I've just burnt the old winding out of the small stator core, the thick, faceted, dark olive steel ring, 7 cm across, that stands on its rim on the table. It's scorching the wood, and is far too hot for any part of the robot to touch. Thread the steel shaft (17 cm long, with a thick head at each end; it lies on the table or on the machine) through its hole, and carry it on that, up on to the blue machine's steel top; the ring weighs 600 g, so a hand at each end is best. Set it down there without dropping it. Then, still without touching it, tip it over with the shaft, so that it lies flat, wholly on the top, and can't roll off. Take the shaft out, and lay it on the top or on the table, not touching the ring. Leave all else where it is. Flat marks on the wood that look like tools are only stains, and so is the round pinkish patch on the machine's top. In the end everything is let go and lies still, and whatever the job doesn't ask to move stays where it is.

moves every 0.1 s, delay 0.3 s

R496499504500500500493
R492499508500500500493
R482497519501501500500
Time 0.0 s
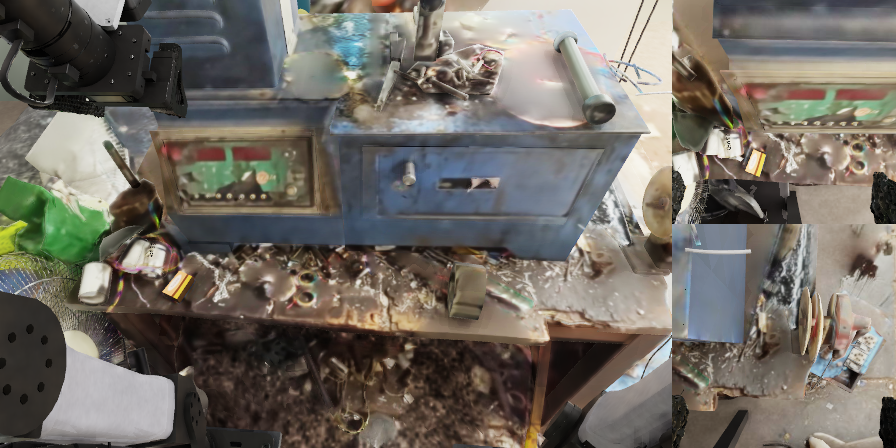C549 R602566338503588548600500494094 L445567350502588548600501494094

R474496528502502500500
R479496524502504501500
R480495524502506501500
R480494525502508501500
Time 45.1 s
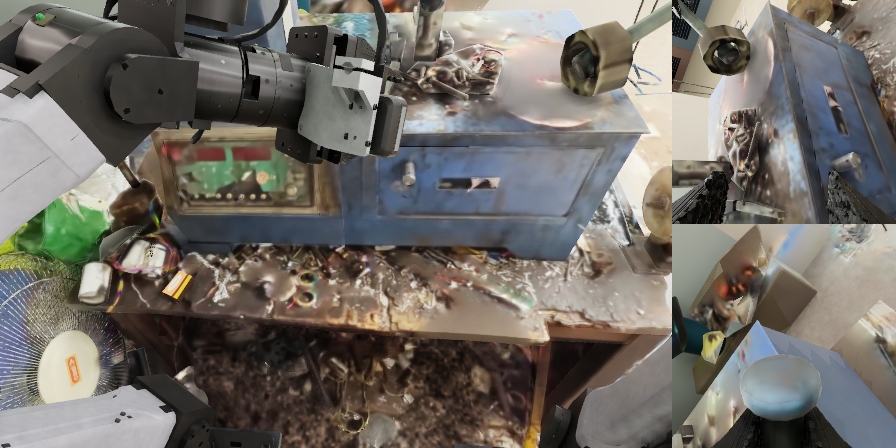C549 R598552378508550586558568455019 L512560336581544538480582447052

R485477501506504473490
R486475501507505473490
R486476501507505476490
R484474502508504479490
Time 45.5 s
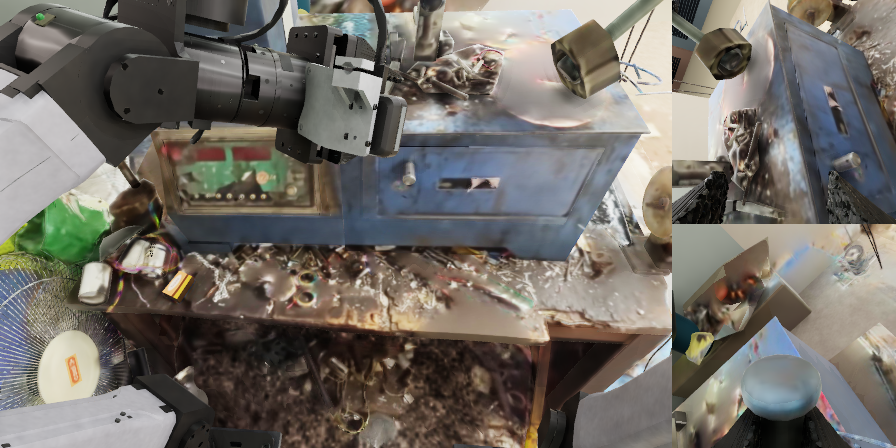C549 R590547376514546588570558459019 L512560336581544538480582447052

R486477502507504484490
R493484503504505487490
R497489505501505491490
R497490505499504494490
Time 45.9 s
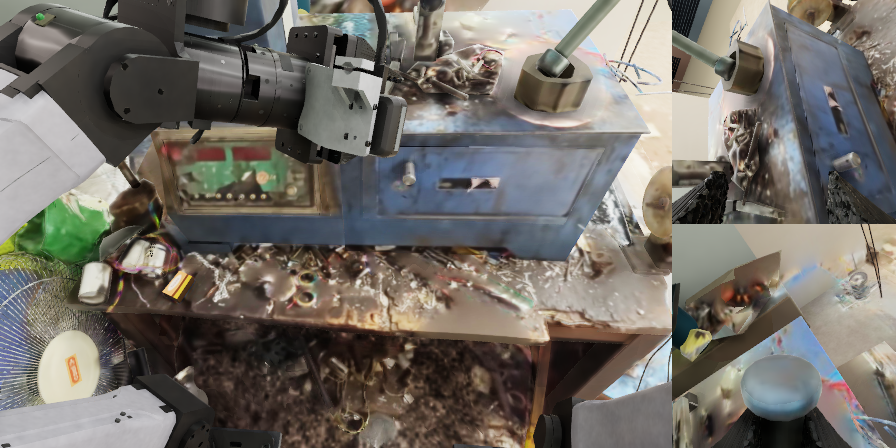C549 R578540374517539591580548464019 L512560336581544538480582447052

R502491505500504495490
R509485510501505497490
R514482515502506499490
R515486516501506499490
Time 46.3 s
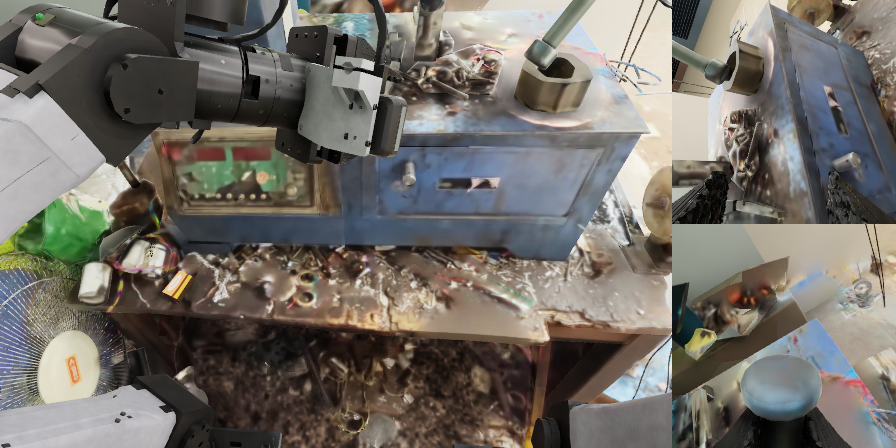C549 R572535372517536592583545467019 L512560336581544538480582447052

R513496516501505498490
R513510514498505498490
R514514515497505498490
R514513515498505498490
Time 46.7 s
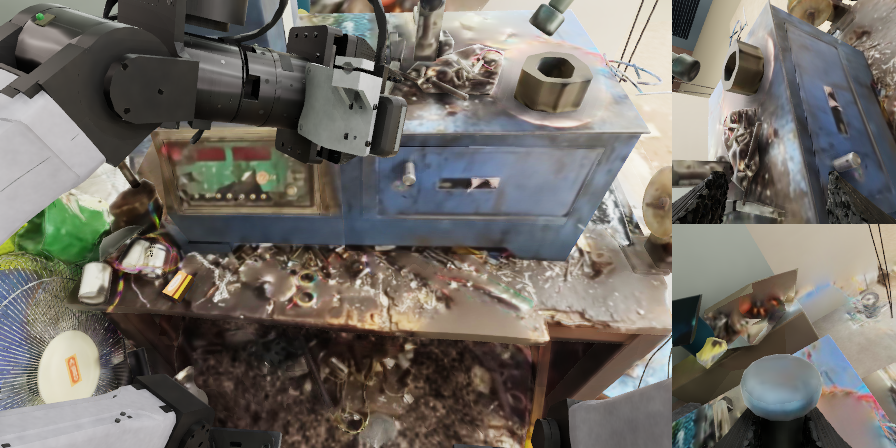C549 R572526372517532593583547469019 L512560336581544538480582447052

R514511516498505498490
R513510516499505498490
R513510516499505498490
R513509516499505498490
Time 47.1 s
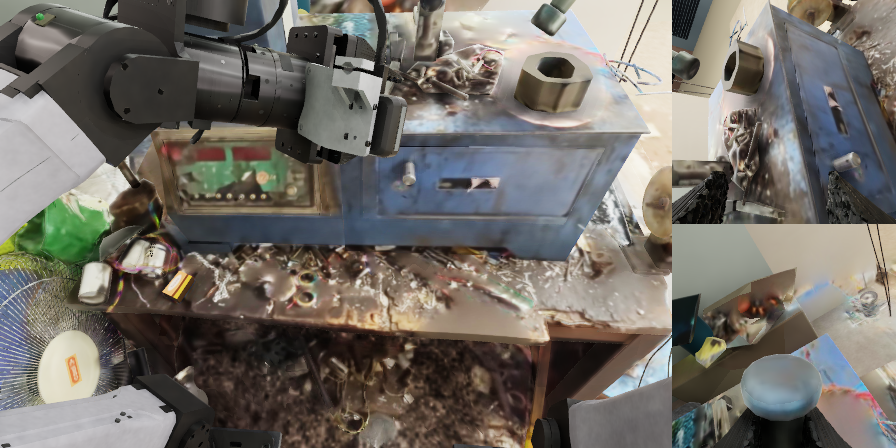C549 R572526371517533593582547468019 L512560336581544538480582447052

R513509516499505498490
R513509516499505498490
R513509517500505498490
R513508517500505498490
R512506515500505498490
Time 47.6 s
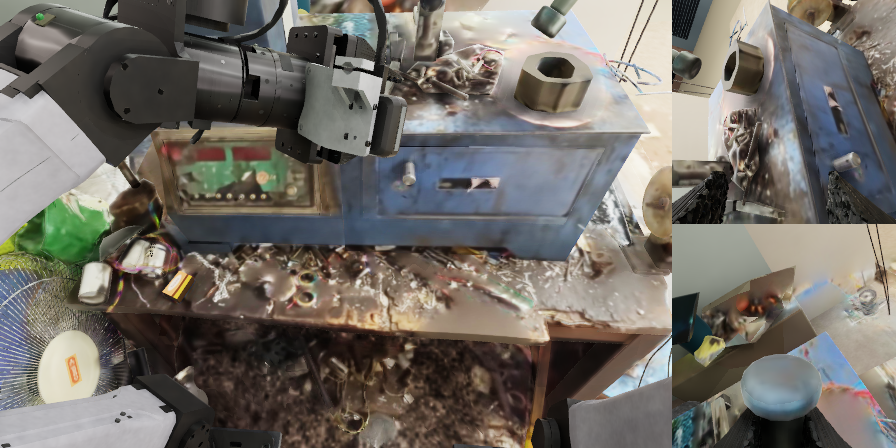C549 R572527371517534592582547468019 L512560336581544538480582447052

R510503513501504497490
R510502511502504497490
R510501511502504497490
R510501511502504497490
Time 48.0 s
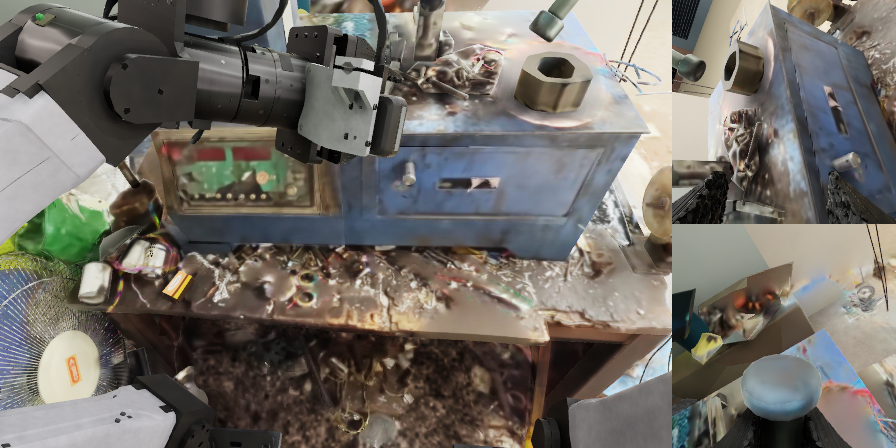C549 R572529372517536592582546467019 L512560336581544538480582447052

R510501511502504497490
R510501511502504497490
R510501511502504497490
R510501511502504497490
R508501509502503498490
R506502506501502498490
R504501503
R504501503
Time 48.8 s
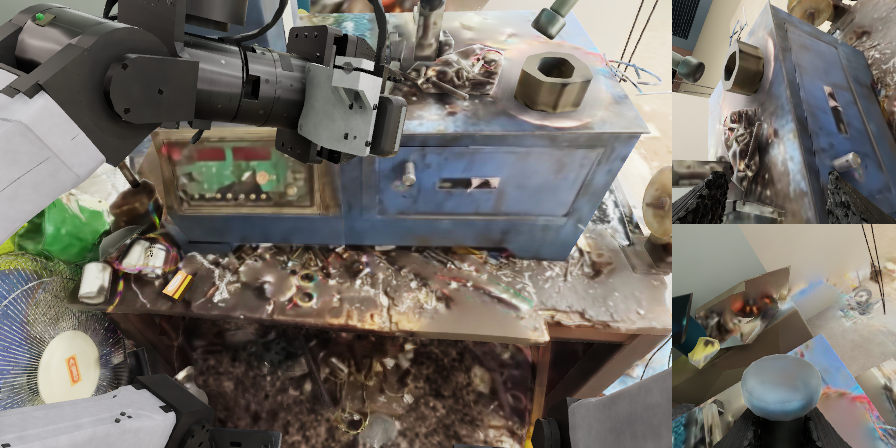C549 R574529374519535592582546465019 L512560336581544538480582447052

R503502503
R503502503
R505500503
R507499503500501500490
R505507495497502505490
R500515487494502510490
R492524476491502514490
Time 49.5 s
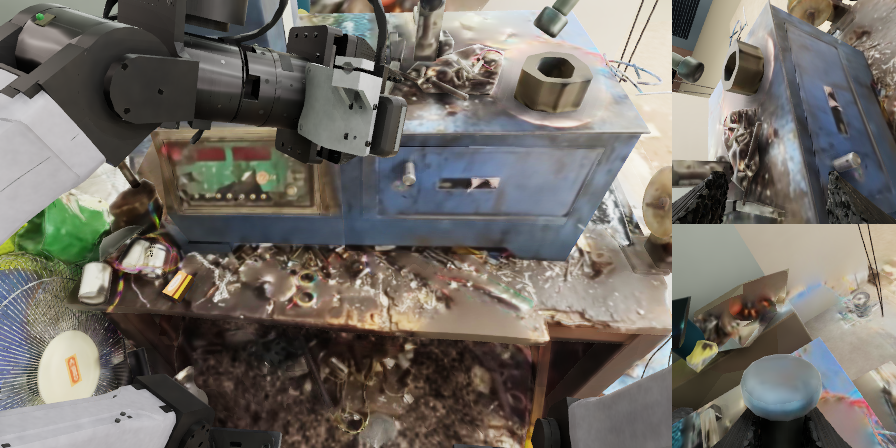C549 R575529374520535592582546465019 L512560336581544538480582447052

R487532468489502516490
R482537461489501517490
R483528466491500514490
R481527467492500514490
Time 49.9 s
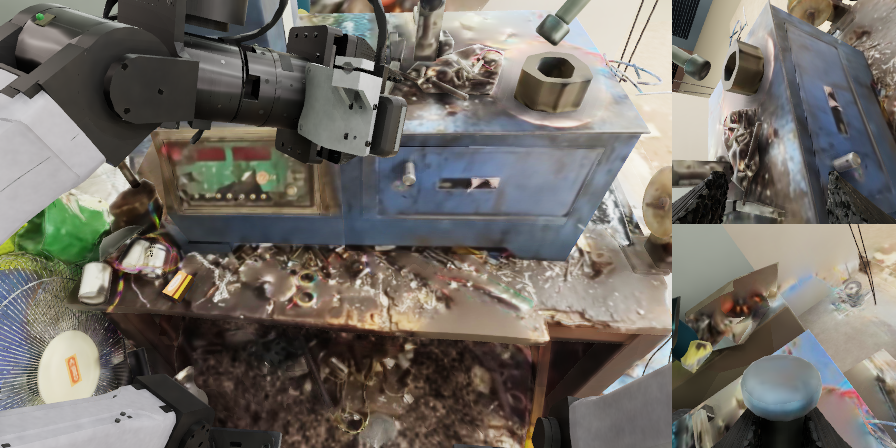C549 R577533373522540589577549459019 L512560336581544538480582447052

R480530468492500515490
R478539464489501517490
R481533470490500514490
R480533470490501514490
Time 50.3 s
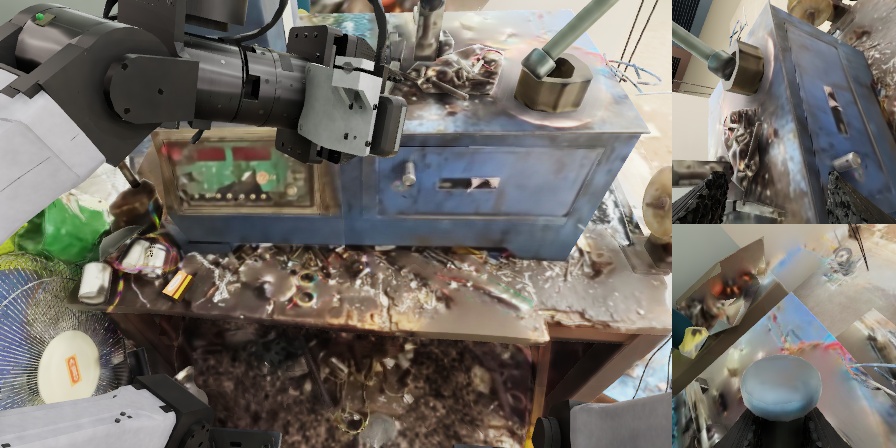C549 R575540365520549585569554453019 L512560336581544538480582447052

R478536470490501515490
R476544466488502516490
R479535471490501513490
R479536473489503513490
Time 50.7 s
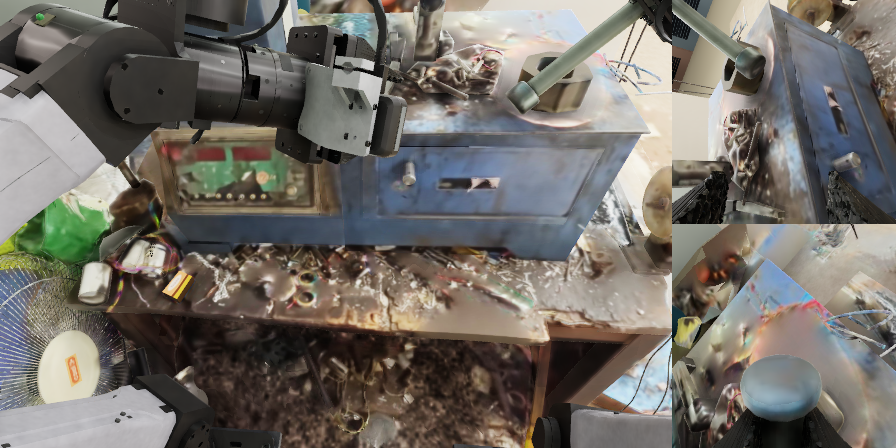C549 R572549357517556581561558446019 L512560336581544538480582447052

R479538474489504513490
R478547470486506514490
R483540473487505511490
R485539472487507511490
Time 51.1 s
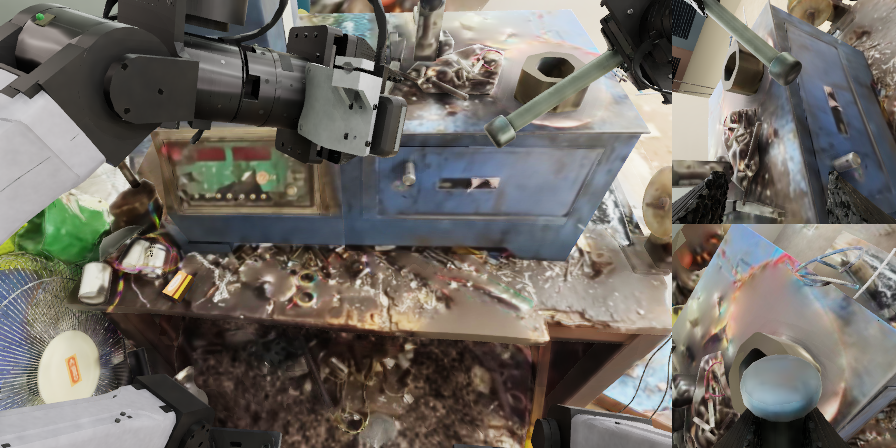C549 R567559351513564576552561440019 L512560336581544538480582447052

R486540471487508511490
R484547468486509512490
R487539471487507509490
R487540472486507509490
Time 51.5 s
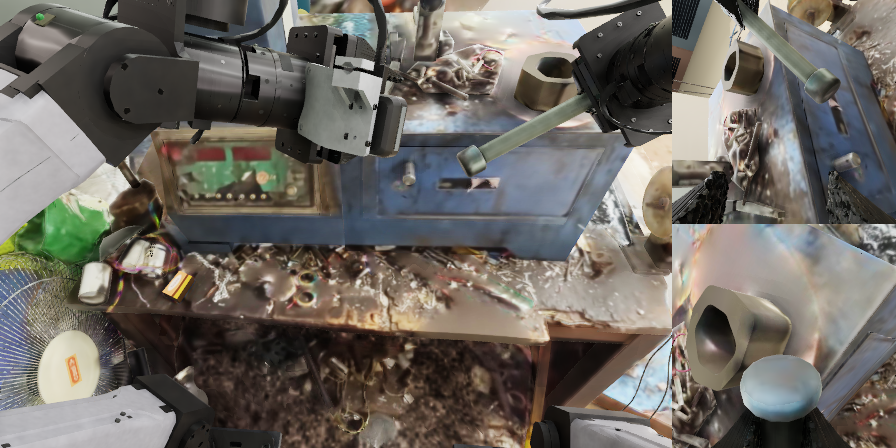C549 R563569346509572569542560432019 L512560336581544538480582447052

R486543474486508509490
R484551472484509510490
R488539475487507508490
R490537479487508508490
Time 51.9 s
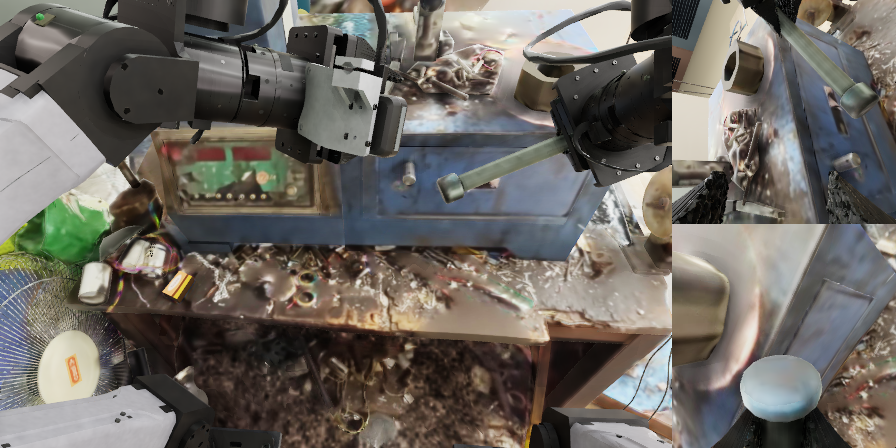C549 R559579342507578562533557425019 L512560336581544538480582447052

R489539482487509508490
R485549482485509509490
R488541484487507507490
R489541488487507507490
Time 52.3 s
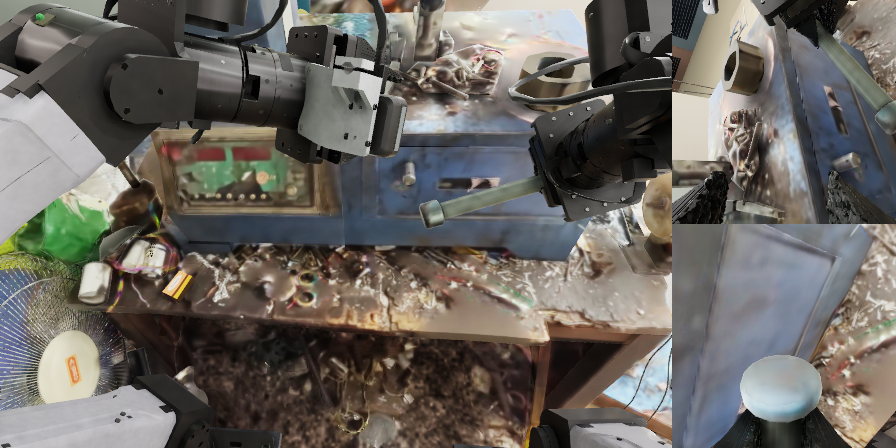C549 R556590338504584554523551417019 L512560336581544538480582447052

R487542490487507507490
R484550489485507508490
R486543487486506507490
R487542486486506507490
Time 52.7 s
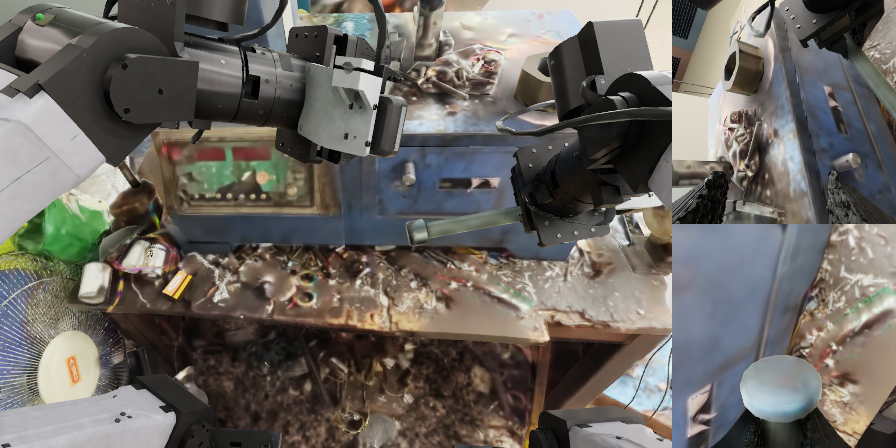C549 R553601337503589546513545412019 L512560336581544538480582447052

R486543487487506508490
R483551486485505509490
R485542484486503508490
R486540484488502507490
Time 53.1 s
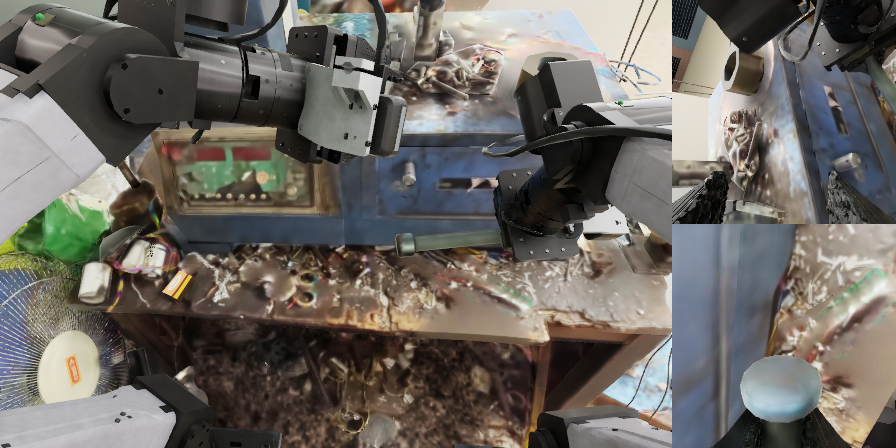C549 R551612338502592538505538408019 L512560336581544538480582447052

R488538485491501506490
R488542483490500505490
R490537481489499504490
R490531481490499504490
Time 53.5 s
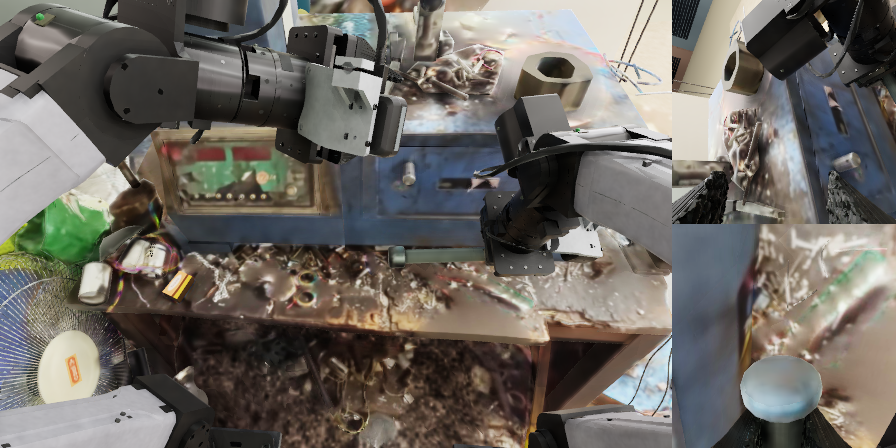C549 R550622338500594533500533406019 L512560336581544538480582447052

R491526481491499503490
R492525478491498503490
R493524476490498503490
R494522476489498503490
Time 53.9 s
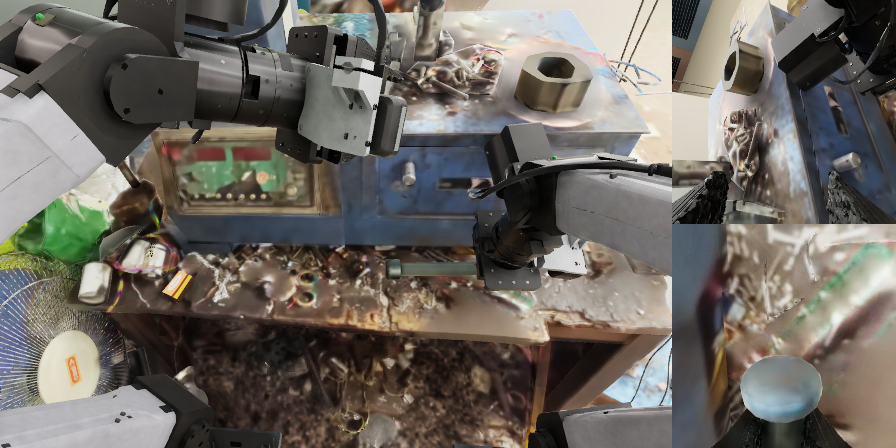C549 R549632338499595531498531405019 L512560336581544538480582447052

R494521476489498503490
R494520474488498502490
R494520471488498502490
R495519470487498502490
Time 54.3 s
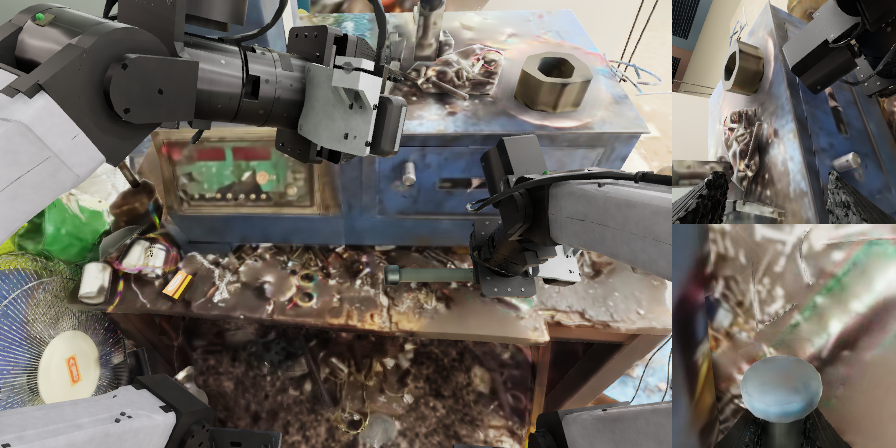C549 R548635338499595531498531405019 L512560336581544538480582447052

R494517471487498502490
R494515473488498502490
R494514474488498502490
R494513474489498502490
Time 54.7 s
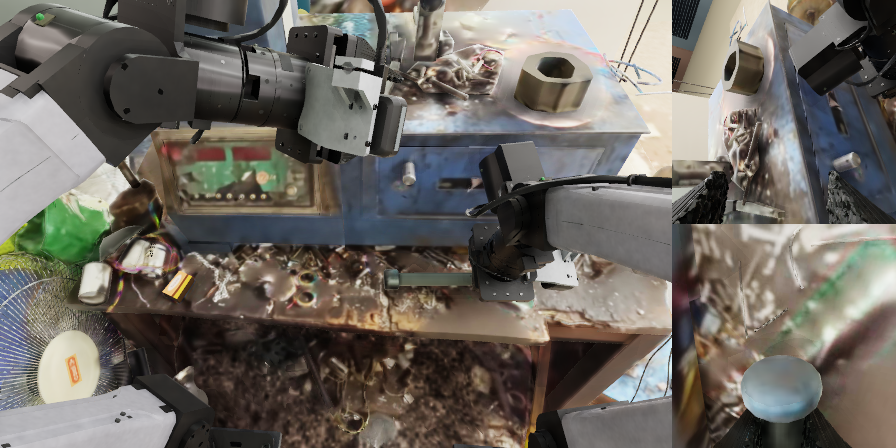C549 R549637338499595530498530405019 L512560336581544538480582447052

R494513473488498502490
R494513473488498502490
R494513473488498502490
R494513473488498502490
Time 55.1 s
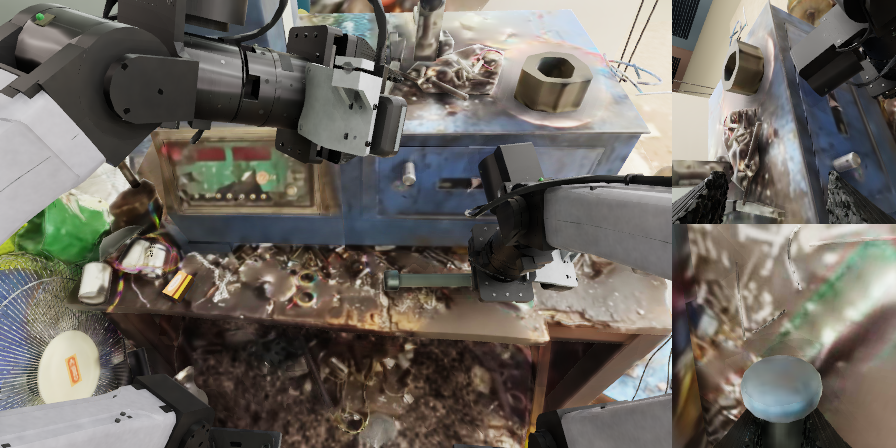C549 R549637338499595530498530405019 L512560336581544538480582447052

R494513473488498502490
R494513473488498502490
R495512474489498502490
R497509476490499502490
R499506481492500501490
R500504484493500500490
R500503485493500500490
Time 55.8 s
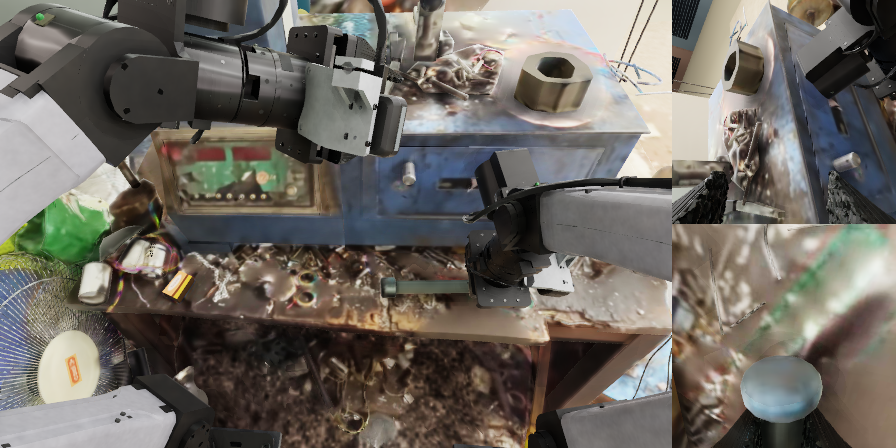C549 R547639335498596527500527404019 L512560336581544538480582447052

R501503485493500500490
R501503486494500500490
R500503486494500500490
R501503486494500500490
R501503486494500500490
R501503486494500500490
R501503486494500500490
R501503486493500500490
R501503486493500500490
R501503487494500500490
R501502489495500500490
R501502490496500500490
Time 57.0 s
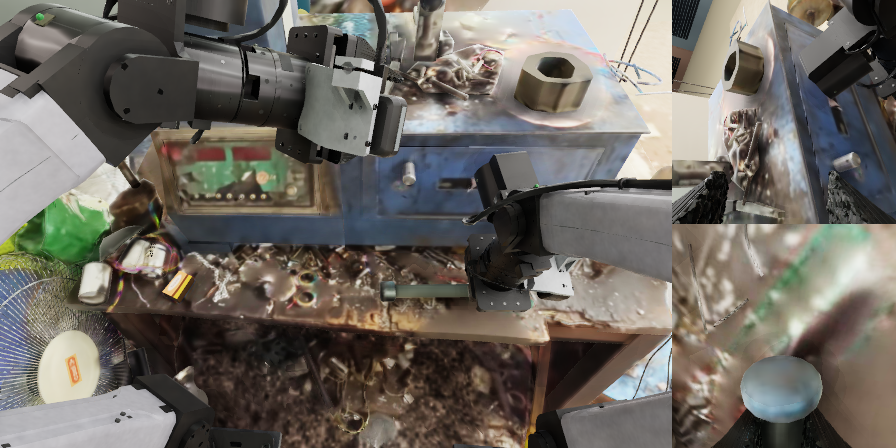C549 R547640334497597525499525403019 L512560336581544538480582447052

R501502490496500500490
R501501490496500500531
R501499490496500500531
R501491488496500500525
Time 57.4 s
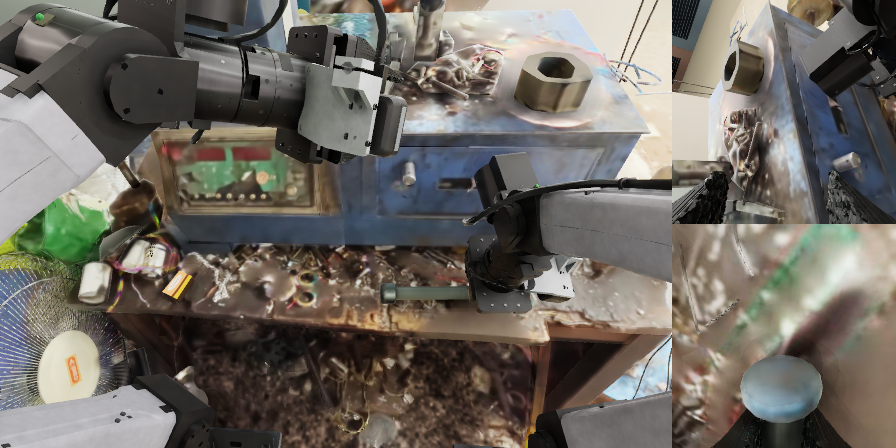C549 R547640334497597524499524403019 L512560336581544538480582447052

R503486483494500499500
R506472479494500498500
R509461478495500498500
R515451472495500498500
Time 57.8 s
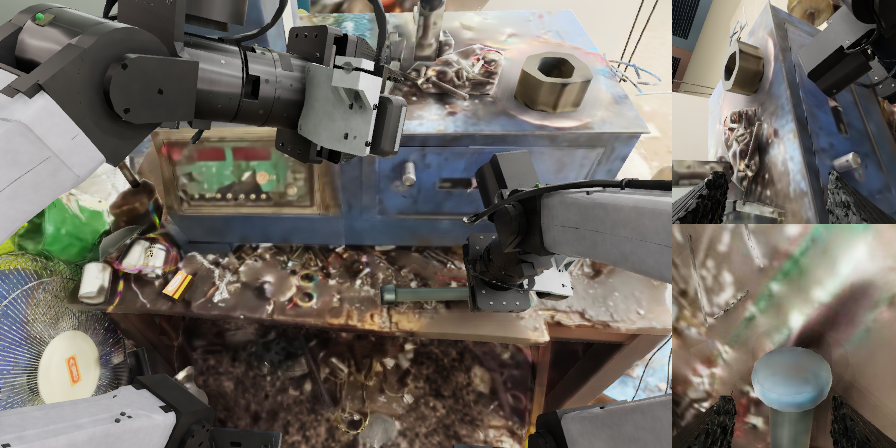C549 R546639333495597525499525403049 L512560336581544538480582447052

R520449463493500497500
R520458461491499497500
R516469462490498497500
R511485468489497497500
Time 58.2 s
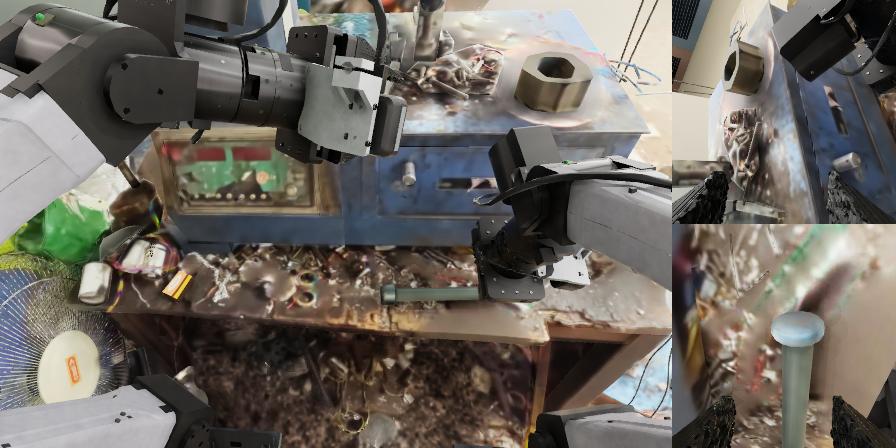C549 R548624331494595529497529404049 L512560336581544538480582447052

R507494474490497497500
R505497481492497497500
R505497485494497498500
R505496488496497498500
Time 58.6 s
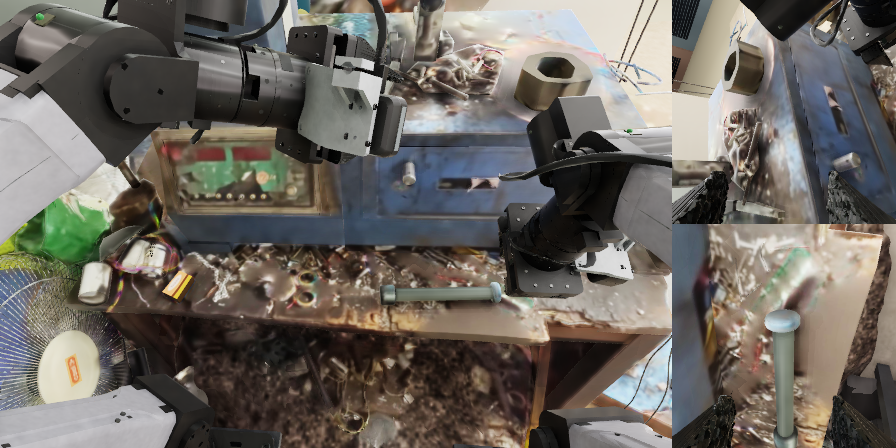C549 R551617326495597526497525403049 L512560336581544538480582447052

R505496489496497498500
R505496490496498498500
R505496490496498498500
R505496490496498497500
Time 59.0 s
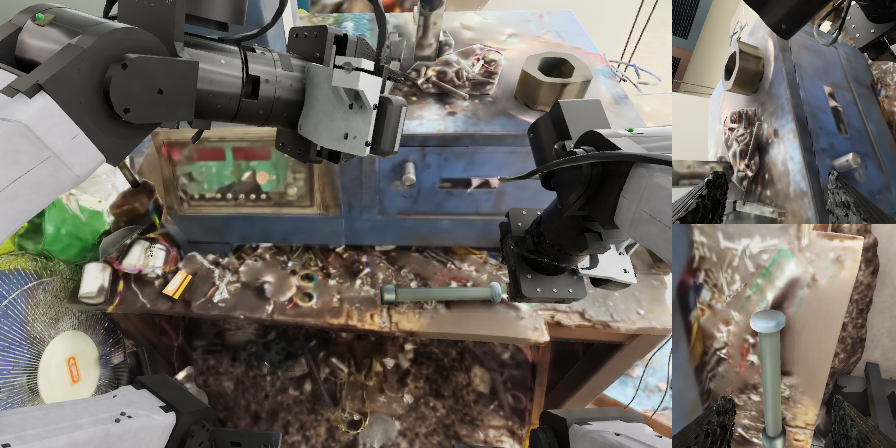C549 R551617325495597524498524403049 L512560336581544538480582447052

R505496490497498497500
R505496490497498497500
R505496490497498497500
R505496490496498497500
R505496490496498497500
R505496491497499498500
R504497492497499498500
R504497493498499498500
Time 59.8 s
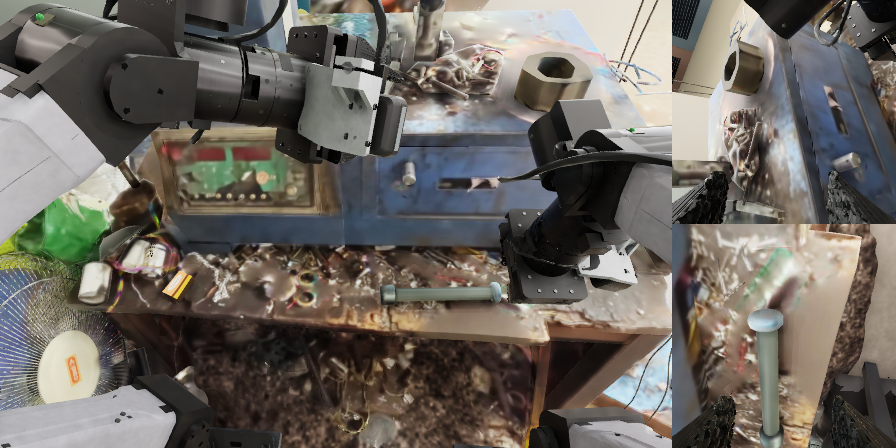C549 R551617324495597523498523403049 L512560336581544538480582447052

R504497493498499498500
R504497493498499498500
R504497493497499498500
R504498493497499498500
R504497494498499498500
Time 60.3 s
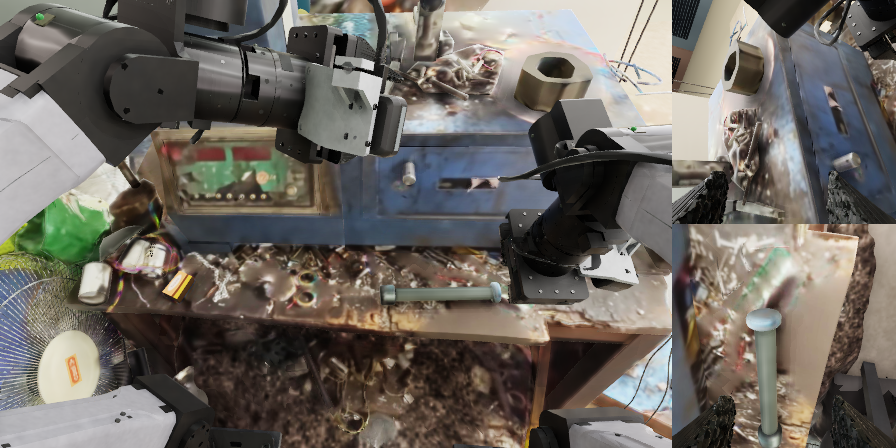C549 R551617324495597523498523403049 L512560336581544538480582447052

R504498495
R504498496
R504498496
R504498496
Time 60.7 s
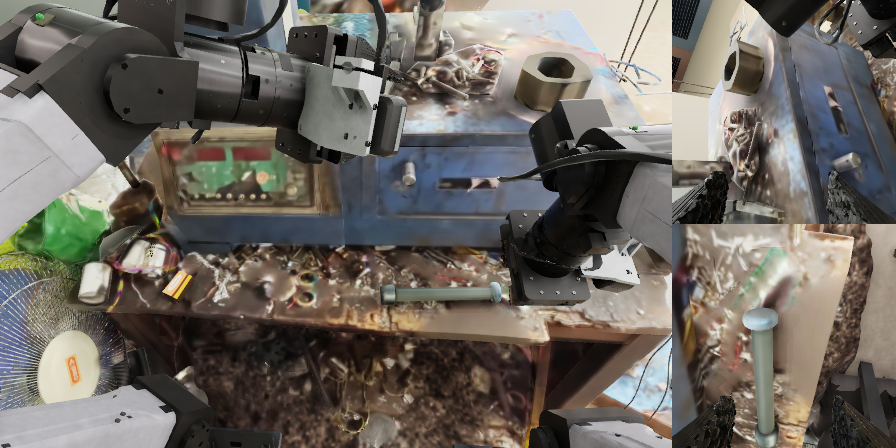C549 R551617323495597522499522403049 L512560336581544538480582447052

R504498496
R504498496
R504498496
R503499497
R503499498
R502500499
R502500500
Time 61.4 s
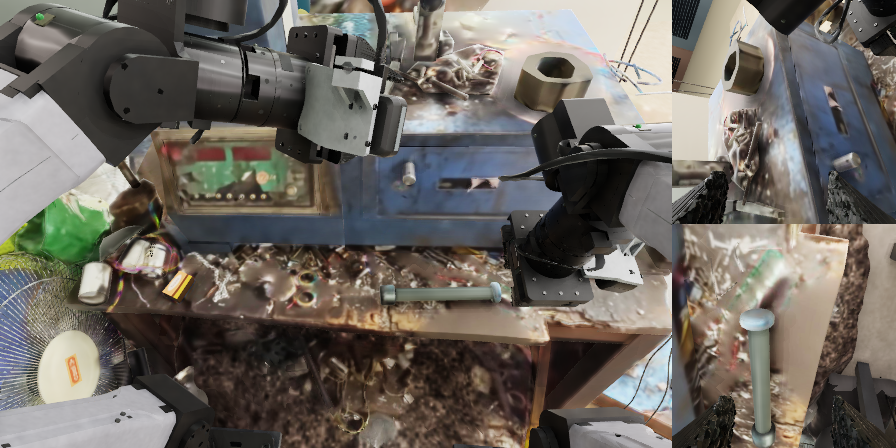C549 R552616322495598521500521402049 L512560336581544538480582447052

R502500500
R502500500
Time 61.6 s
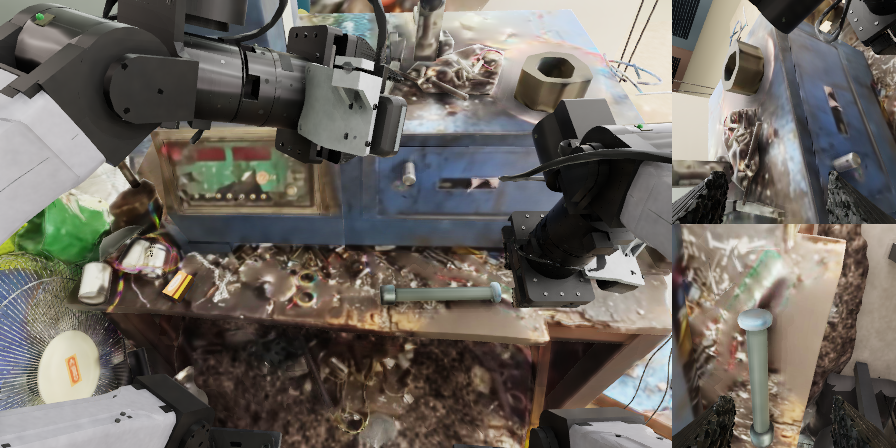C549 R552616322495598521500521402049 L512560336581544538480582447052

done
